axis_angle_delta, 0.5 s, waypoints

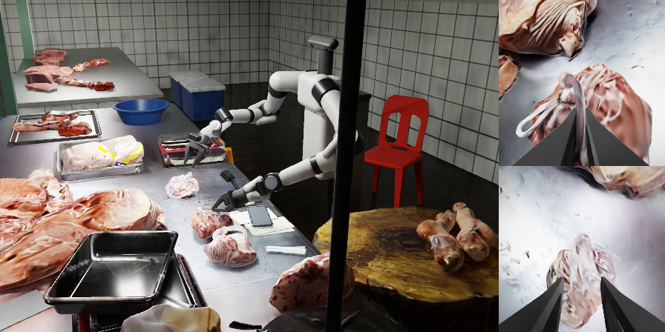R 490 -196 142, 60 33 -73, 71 -65 28, 36. L 487 163 92, 73 -47 -49, -66 -68 -32, 8. Camera 931 1690 831, -33 -88 -34, -94 35 0

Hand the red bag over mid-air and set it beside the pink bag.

right position: -0.3 0.0 -0.4; rotation: -0.25 0.22 0.94 0.6; gripper: 3.6
left position: 0.5 0.3 -1.0; rotation: 0.50 -0.86 -0.07 1.6; gripper: 3.6
